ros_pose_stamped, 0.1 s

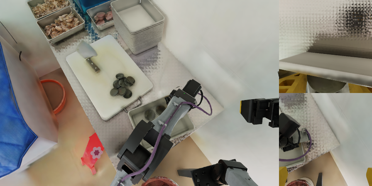R 176 -279 357, 63 -14 -76, -15 -99 5, 93. L 331 -137 22, 31 -8 -95, -95 -14 -29, 45. Camera 93 85 750, 43 -10 -90, -22 -97 0
right_pose: {position: {x: 0.1761, y: -0.2794, z: 0.3574}, orientation: {x: 0.936, y: -0.063, z: 0.341, w: 0.052}}
right_gripper: {position: 0.0930}
left_pose: {position: {x: 0.3313, y: -0.1368, z: 0.0216}, orientation: {x: -0.741, y: 0.651, z: -0.145, w: 0.071}}
left_gripper: {position: 0.0454}

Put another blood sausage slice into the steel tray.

right_pose: {position: {x: 0.1758, y: -0.2795, z: 0.3572}, orientation: {x: 0.937, y: -0.064, z: 0.341, w: 0.052}}
left_pose: {position: {x: 0.3282, y: -0.1349, z: 0.0295}, orientation: {x: -0.741, y: 0.652, z: -0.145, w: 0.070}}
left_gripper: {position: 0.0424}
